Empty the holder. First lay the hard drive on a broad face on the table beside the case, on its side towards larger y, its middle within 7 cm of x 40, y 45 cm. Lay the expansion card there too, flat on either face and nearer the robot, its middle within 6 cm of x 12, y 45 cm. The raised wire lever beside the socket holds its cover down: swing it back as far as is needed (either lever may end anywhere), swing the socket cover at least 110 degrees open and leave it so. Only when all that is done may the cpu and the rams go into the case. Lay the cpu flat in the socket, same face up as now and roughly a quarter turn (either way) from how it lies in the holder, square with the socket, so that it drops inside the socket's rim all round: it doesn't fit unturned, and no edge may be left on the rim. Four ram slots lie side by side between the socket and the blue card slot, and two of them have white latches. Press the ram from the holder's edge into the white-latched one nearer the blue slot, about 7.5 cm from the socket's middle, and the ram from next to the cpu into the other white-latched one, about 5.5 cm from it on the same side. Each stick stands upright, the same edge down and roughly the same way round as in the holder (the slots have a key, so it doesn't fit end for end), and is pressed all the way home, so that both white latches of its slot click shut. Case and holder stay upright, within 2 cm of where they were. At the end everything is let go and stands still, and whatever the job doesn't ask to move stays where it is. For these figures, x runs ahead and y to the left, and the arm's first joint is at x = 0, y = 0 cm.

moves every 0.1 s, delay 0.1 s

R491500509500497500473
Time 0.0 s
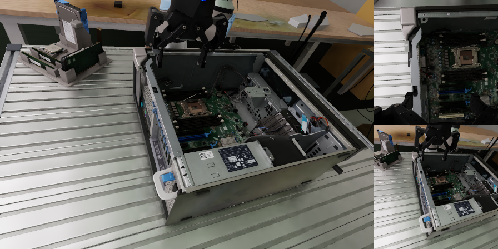C547 R509562347501600505597498525088

R482501519500495500473
R464502536499490500473
R450502551499487500490
R439503562499483500482
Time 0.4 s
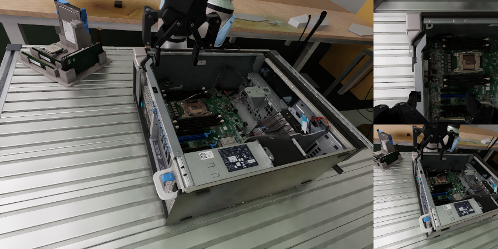C547 R503562353501600505595498530062

R433503569499481500500
R430504573499480500500
R428504575499480500500
R428504577499480500500
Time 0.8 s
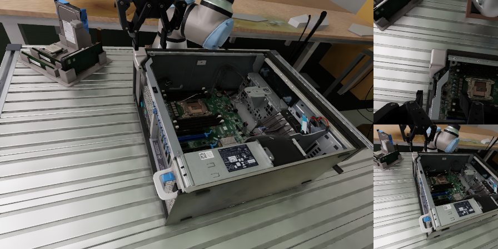C547 R486563369501600504589498545060

R427504577499480499500
R427504577499479499500
R427504577499479499500
R427504577499479500500
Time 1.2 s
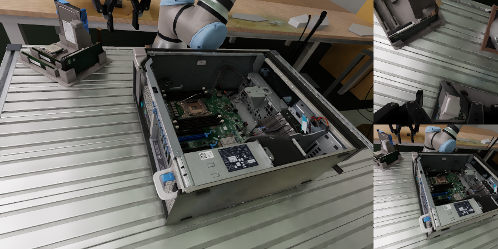C547 R468563386501600503580498560060

R427504578499479500500
R427504578499479500500
R427504578498479500500
R427504578498479500500
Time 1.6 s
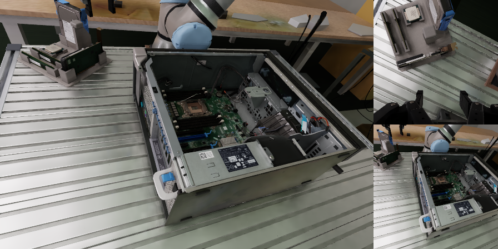C547 R449564404500600502568498573060

R427504578498479500500
R427504577499480500500
R427502577499480500500
R436502567499483500500
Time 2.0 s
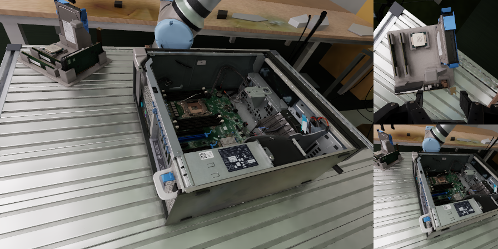C547 R431566422501600501555499584060

R446502558499485500500
R462502540499490500500
R476501526500493500500
R487501514500496500500
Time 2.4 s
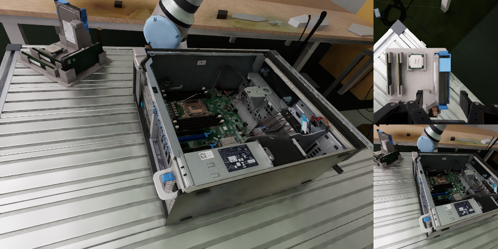C547 R419566435501600500545500589060

R493500507
R496499504
R498499502
R498499501
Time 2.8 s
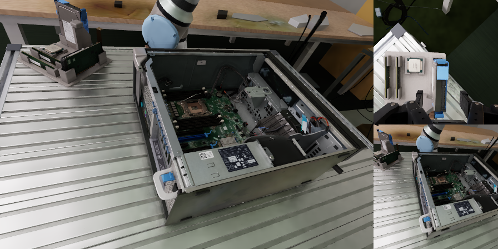C547 R418566436501600500543500590060

hold
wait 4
R502515500
R503530500
R504549500
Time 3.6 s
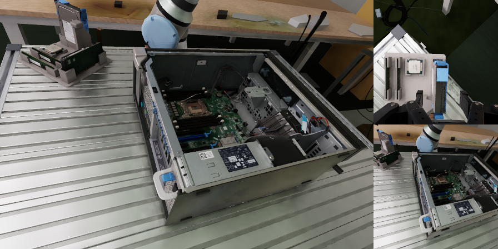C547 R417567436501600500543500590060

R504562500
R503560500
R502554500
R502538500
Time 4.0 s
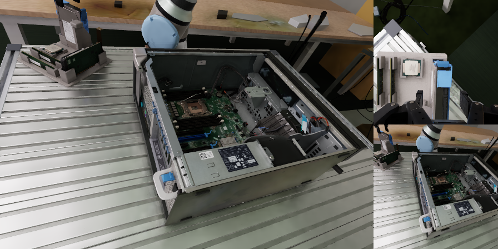C547 R418581436501600500543500590060

R502524500
R502514500500500500460
R502507500500500500460
R501504500500500500460
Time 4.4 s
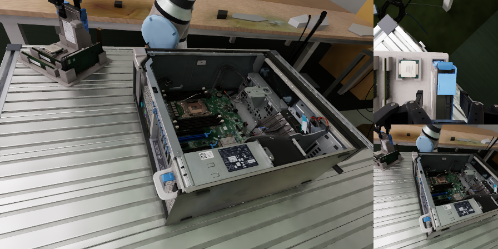C547 R418587436501600500543500590060

R501503500
R501502500500500500460
R501501500500500500467
R501501500500500500472
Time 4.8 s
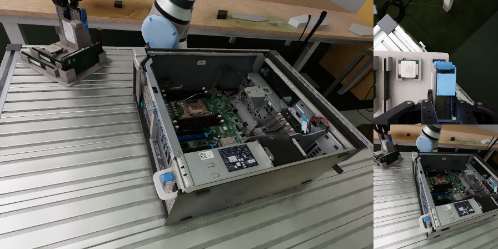C547 R418587436500600500543500590028

R501501500500500499472
R501501500500500499472
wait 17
R502488500
R502475500
R501458500
R499443500
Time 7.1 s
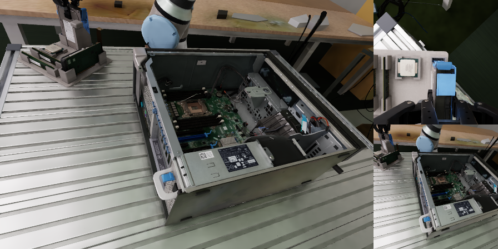C547 R419584436501600500543499590028

R499425500
R499410500
R502398499
R504390497
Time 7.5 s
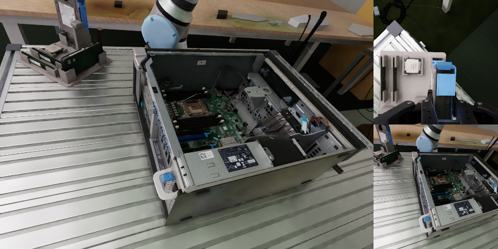C547 R418567436501600500543499590028

R522400483502498501490
R539411469503496500490
R558437453505494500490
R572458443506493500490
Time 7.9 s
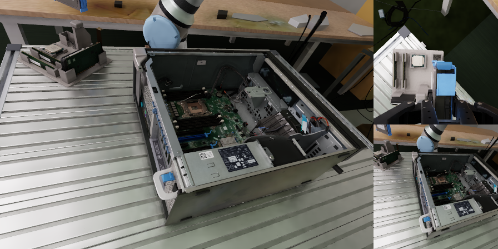C547 R424544432501600502541498591028

R581476436507493500490
R586487433507492499490
R589493432507492499490
R591497432507492499490
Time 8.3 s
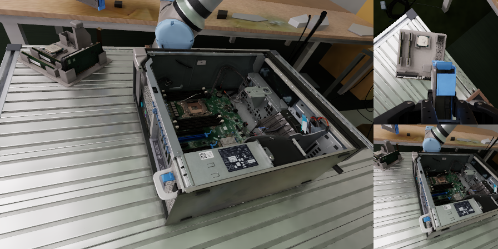C547 R443538416502600507536493593028

R593498434508492499490
R595498437508492499490
R598498442508492499490
R600497446508491500490
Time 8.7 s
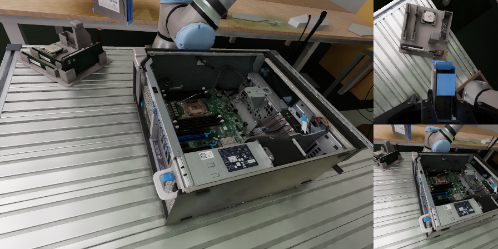C547 R466538400502599514529486595028

R603497453508491500490
R606498458508491500490
R609498465509491500490
R611498470509491499490
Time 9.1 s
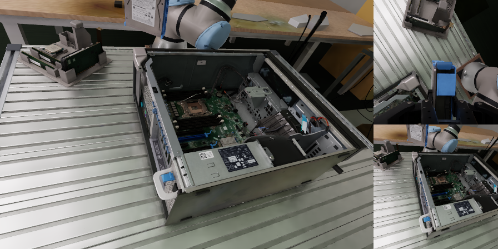C547 R491538389501598521522479595028

R613498478509491499490
R614497483508491499490
R615497490508491499490
R615497496508491499490
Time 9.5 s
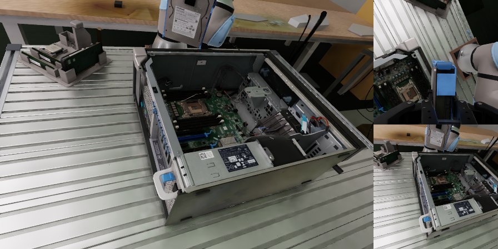C547 R518538384500596528515472595028

R615498500508491499490
R615498504508491499490
R615498505508491499490
R616498506508491499490
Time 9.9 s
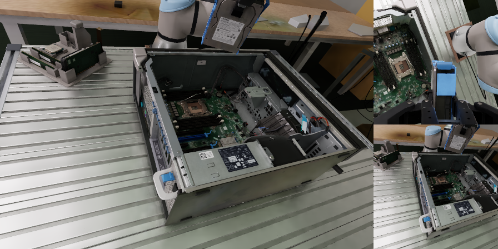C547 R545538384499594534507466594028

R616498507508492499490
R616498507508492499490
R616498507508492499490
R616498507508491499490
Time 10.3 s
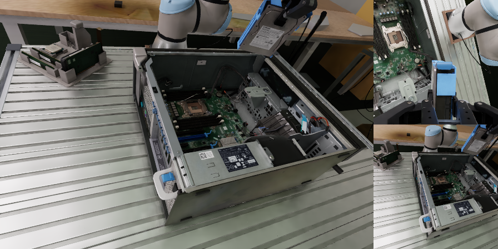C547 R573538386497591541501459591028

R616498507508491499490
R616498507508491499490
R615498507509491499490
R615499507509491499490
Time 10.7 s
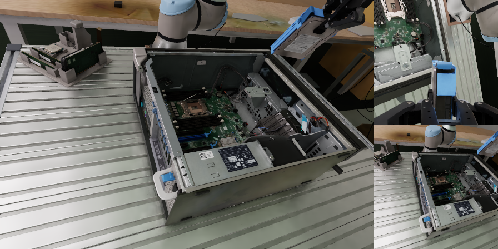C547 R600538387494588546493453588028

R615502507509492499490
R615505507510492499490
R603525508514493500490
R592544508519493501490
